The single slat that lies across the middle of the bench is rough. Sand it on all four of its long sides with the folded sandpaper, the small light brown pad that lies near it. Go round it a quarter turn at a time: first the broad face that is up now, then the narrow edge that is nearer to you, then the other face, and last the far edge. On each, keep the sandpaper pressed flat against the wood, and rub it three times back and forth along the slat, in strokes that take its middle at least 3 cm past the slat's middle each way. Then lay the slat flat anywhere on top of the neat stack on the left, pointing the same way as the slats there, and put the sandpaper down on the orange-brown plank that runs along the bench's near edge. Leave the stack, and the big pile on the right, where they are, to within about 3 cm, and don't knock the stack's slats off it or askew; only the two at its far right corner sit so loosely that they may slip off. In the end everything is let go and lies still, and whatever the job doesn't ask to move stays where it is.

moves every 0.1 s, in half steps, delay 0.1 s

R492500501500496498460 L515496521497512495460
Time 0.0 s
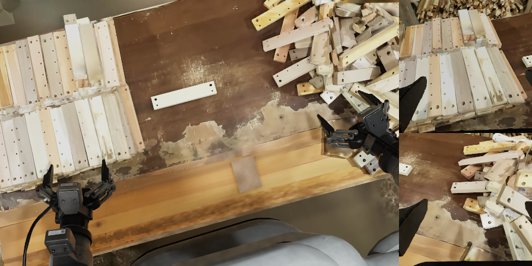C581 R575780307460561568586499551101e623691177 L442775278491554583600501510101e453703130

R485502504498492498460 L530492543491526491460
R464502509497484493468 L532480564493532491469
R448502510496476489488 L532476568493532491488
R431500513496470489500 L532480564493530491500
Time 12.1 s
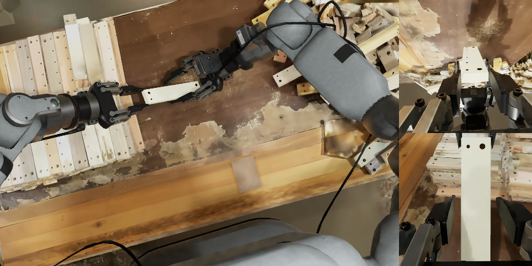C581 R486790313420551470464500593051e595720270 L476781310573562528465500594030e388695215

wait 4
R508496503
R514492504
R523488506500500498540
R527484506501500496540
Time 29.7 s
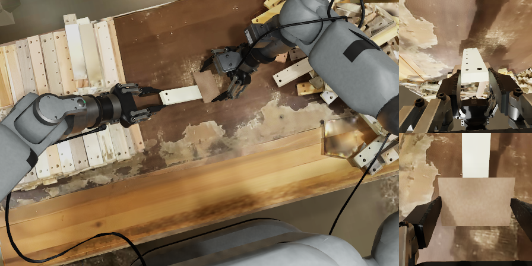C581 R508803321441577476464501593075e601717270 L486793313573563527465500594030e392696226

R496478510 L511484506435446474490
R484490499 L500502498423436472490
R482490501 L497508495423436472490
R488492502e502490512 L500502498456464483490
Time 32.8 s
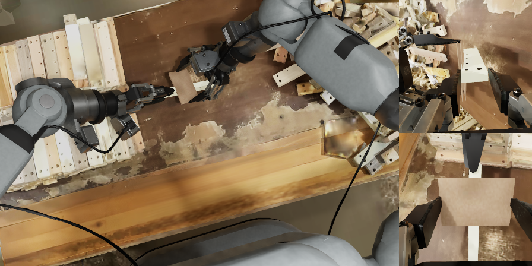C581 R494793317438575476462498592075e601715273 L488790314574562527442579479030e395702223

R552546518
R556548519 L504496501
R556550519 L502496500
R554548519 L502496500
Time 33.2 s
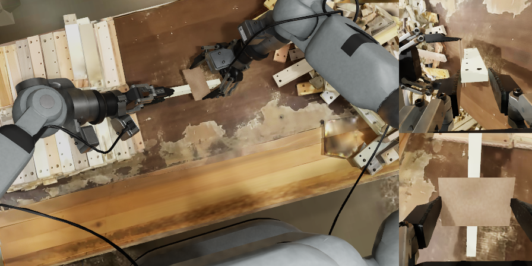C581 R503800321438574476461498592075e601715273 L488790314574562527442579479030e395702223

R531528509
R512512500
R472476483
R442450473
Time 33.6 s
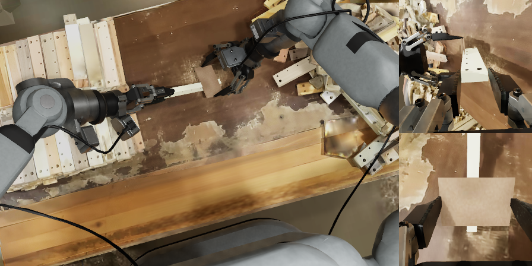C581 R508805323439575476462499593075e600715274 L488790314574562527442579479030e395702223

R417432463
R415430460
R448458472
R476482484
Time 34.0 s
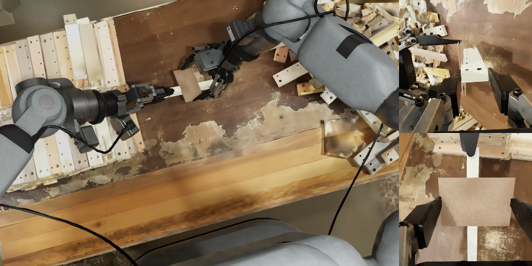C581 R495793318439575476463499593075e601714273 L488789314574562527442579479030e395702223

R520518503
R543538513
R554550517
R558554517
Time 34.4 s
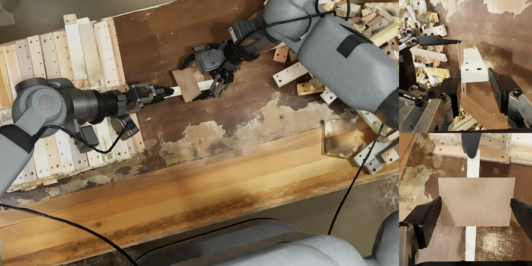C581 R497795319437574476461497592075e601715273 L488789314574562527442579479030e395702223

R558554517
R556552517
R533532507
R514514498
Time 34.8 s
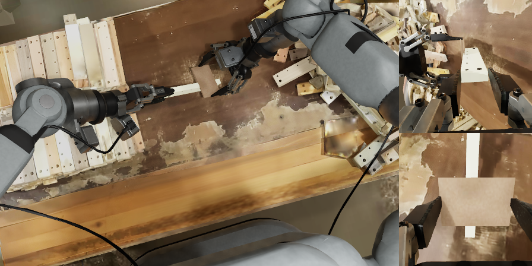C581 R507804323438574476462498592075e600714274 L488789314574562527442579479030e395702223

R473478482
R442452469
R417432461
R415430458
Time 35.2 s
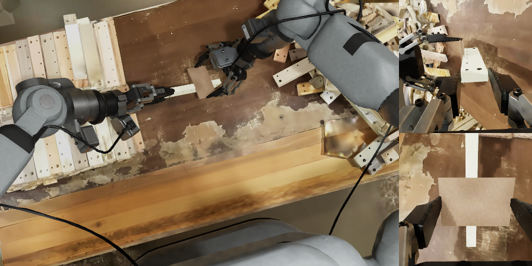C581 R502799321439576476463500593075e601714273 L488789314574562527442579479030e395702223

R448458472
R476484484
R518520503
R541540512
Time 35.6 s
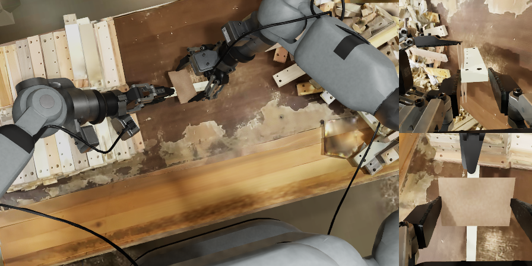C581 R494792318438575476462498592075e601715273 L488789314574562527442579479030e395702223

R554550517
R558552517
R560554518
R556552517
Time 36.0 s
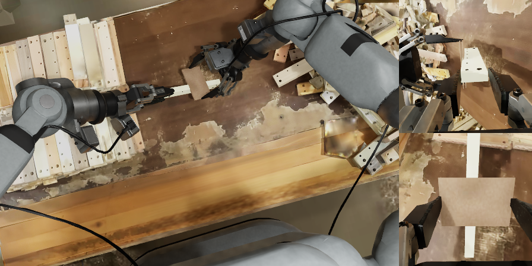C581 R502800321438574476461497592075e601715273 L488790314574562527442579479030e395702223

R533532507
R514514498
R473478482
R442452471
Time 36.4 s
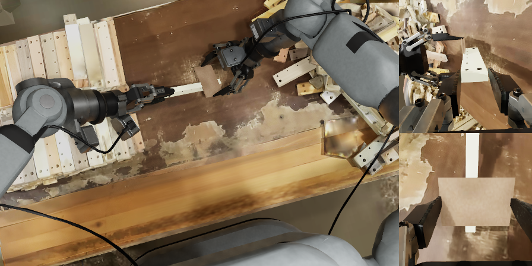C581 R507804323438575476463499593075e600715274 L488789314574562527442579479030e395702223

R417432461
R415430458
R448458470
R476484482
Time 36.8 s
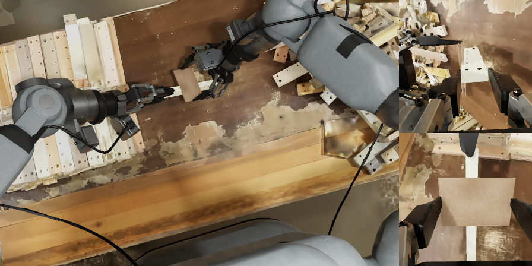C581 R495793318439575476463499593075e601714273 L488789314574562527442579479030e395702223

R497500493
R499502494
R499502494
R499502494
R499500496
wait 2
R518492503
R537484510
R534492515 L500502500467472489490
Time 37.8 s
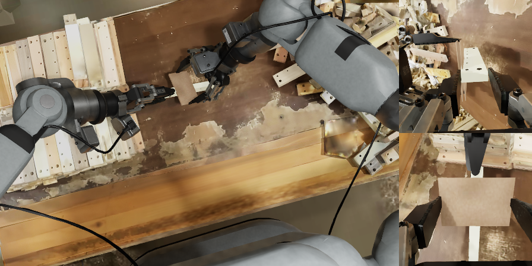C581 R495792316439575475461499592075e601714273 L488789314574561527443579479030e395702223

R521500520 L494506499433446477490e497496504
R520510515500504498490 L495510493421438473490e498496502
R529518519498506498490 L489514492417436473490
R533520519499506496490 L489512492419436473490
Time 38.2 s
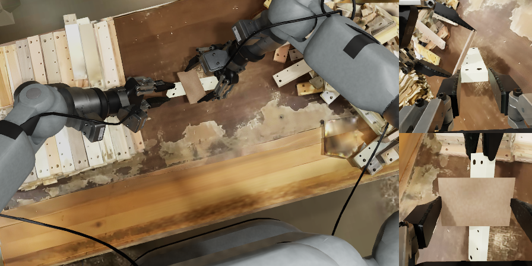C581 R499793317439575475462500592075e604713273 L489788315575560528474565429030e395703223

R535520522501506496490 L491512491421438473490
R525514518 L495510491421438473490
R522512518 L497508491421436471490
R504516513 L494512489456464483490e512522476
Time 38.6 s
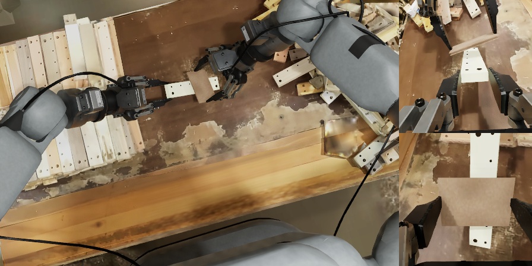C581 R504796318440576475463501593075e604713272 L488788316574561529526514404030e396705220

R494520509e491500509 L490520486488494496490e509514483
R487520504e489502508 L487520490
R493516507 L487518492
R494510511 L489516490
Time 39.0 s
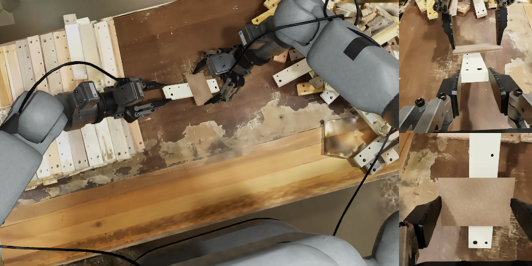C581 R502800318440576475464501593075e603714272 L487790315575560528535501406030e398707218

R494510509 L489516490
R496506512 L494512489
R496506510 L492514489
R498508510 L492516489
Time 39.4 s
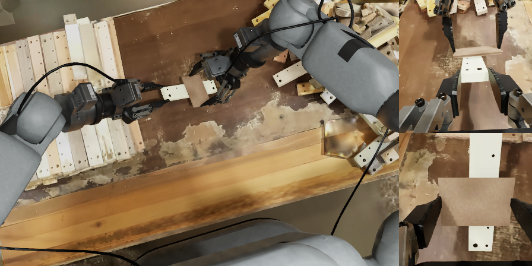C581 R500803317440576475464501593075e601715273 L486791314575560529535501406030e398708218

R496508510 L490518488
R500504510 L492514489
R504500511 L495510491
R504498513 L497508491
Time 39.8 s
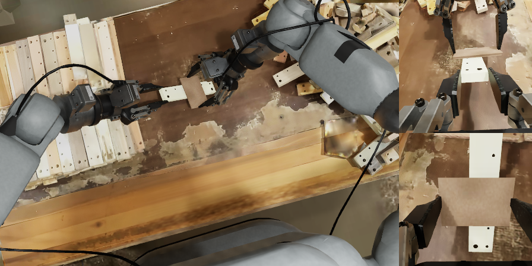C581 R499804317440576475464501593075e600715273 L485792314575560529535501406030e398708217

R504498513 L497508491
R504498513 L497508491
R504498513 L497508491
R504498511 L497506493
R503498509 L497506493
R501498504 L497506493
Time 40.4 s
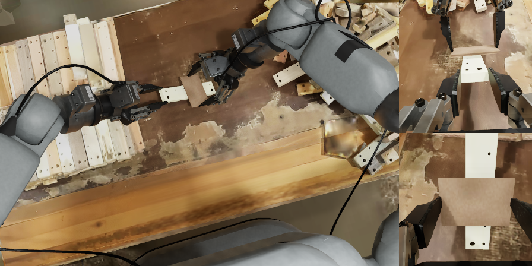C581 R500804318440576476464501593075e600715273 L485793314575560528535501406030e398708217

R500500502 L499504496
L498502498
hold
hold
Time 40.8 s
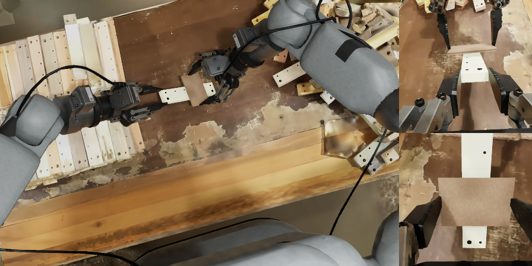C581 R500804318440576476464501593075e600715273 L485793313575560528534501406030e398708217

hold
R479486493500502502490
R458474485499502506490
R443470475499500506490
R444476473
R461486480
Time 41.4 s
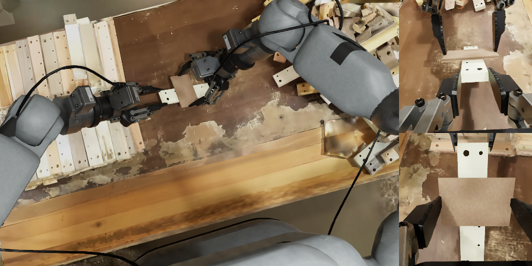C581 R493800316438575477466500594075e599716272 L485793313575561528534501406030e398708217

R480494487
R518518503
R543536511
R562552518
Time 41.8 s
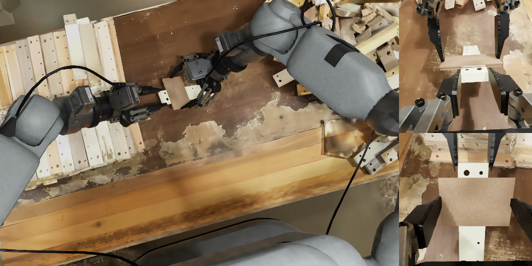C581 R491800316437574477465499594075e598717272 L485793313574561528534501406030e398708217

R545538509
R539536508
R545540511
R560552518
